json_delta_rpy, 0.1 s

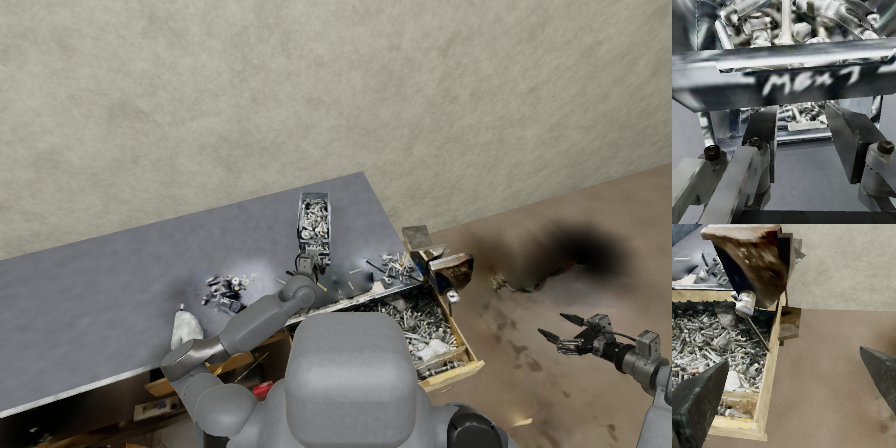R 305 -561 225, 70 43 -57, 52 -85 -2, 88. L 615 109 52, 80 -9 -60, -12 -99 0, 32. Camera -95 11 1166, 62 2 -79, 2 -100 -1

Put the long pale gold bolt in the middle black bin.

{"left": {"position": {"x": -1.3, "y": -0.5, "z": 0.7}}}
